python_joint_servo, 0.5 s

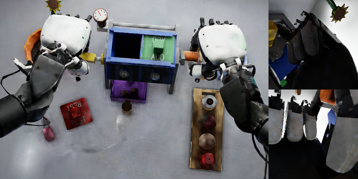R joints -33 -75 77 52 30 -94, 551 -79 77, 11 77 -63, -98 -1 -17, 18, tips 44 96 67, 45 51 72, 27 74 5, 40 74 -9, 51 73 -27. L joints 29 -65 69 -84 -32 131, 521 171 84, 6 -65 -76, 100 2 6, 17, tips 36 -94 68, 35 -50 69, 12 -75 5, 24 -76 -10, 38 -78 -26. Camera 229 24 890, 27 3 -96, 11 -99 0
right.servo_j([-0.584, -1.317, 1.342, 0.911, 0.527, -1.638])
right.gripper.move(0.018)
right.move_thumb(0.044, 0.096, 0.067)
right.move_index(0.045, 0.051, 0.072)
right.move_middle(0.027, 0.074, 0.005)
right.move_ring(0.040, 0.074, -0.009)
right.move_little(0.051, 0.073, -0.027)
left.servo_j([0.508, -1.134, 1.199, -1.467, -0.550, 2.293])
left.gripper.move(0.017)
left.move_thumb(0.036, -0.094, 0.068)
left.move_index(0.035, -0.050, 0.069)
left.move_middle(0.012, -0.075, 0.005)
left.move_ring(0.024, -0.076, -0.010)
left.move_little(0.038, -0.078, -0.026)

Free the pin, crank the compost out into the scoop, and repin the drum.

right.servo_j([-0.582, -1.317, 1.345, 0.913, 0.520, -1.638])
right.gripper.move(0.000)
left.servo_j([0.497, -1.153, 1.192, -1.486, -0.566, 2.316])
left.gripper.move(0.000)
